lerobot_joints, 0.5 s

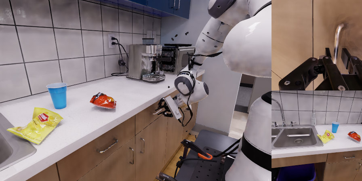R joints -73 56 24 -106 108 155 -76, 485 -432 68, 79 -3 -62, 62 -3 79, 26. Camera 87 394 508, 55 -78 -31, -82 -58 0
{"j1.pos": -72.9, "j2.pos": 55.9, "j3.pos": 24.2, "j4.pos": -106.2, "j5.pos": 108.0, "j6.pos": 154.7, "j7.pos": -76.1, "grip.pos": 30}

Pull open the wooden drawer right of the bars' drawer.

{"j1.pos": -75.3, "j2.pos": 52.7, "j3.pos": 23.1, "j4.pos": -111.3, "j5.pos": 106.9, "j6.pos": 154.4, "j7.pos": -76.8, "grip.pos": 0}
